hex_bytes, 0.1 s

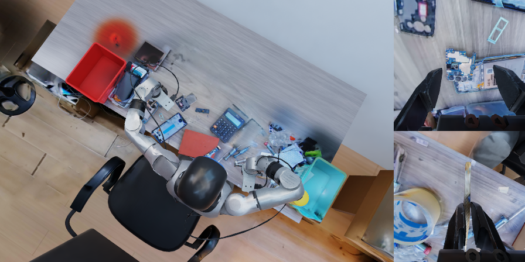R 210 1157 -10, -1 98 -18, -99 1 12, 8. L -171 1173 319, 5 100 -8, -67 -2 -74, 68. Camera 1218, 0 99 15, 100 0 0

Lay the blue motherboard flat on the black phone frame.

800800800800800800FDF7F17DC7F580F7F384A2C8
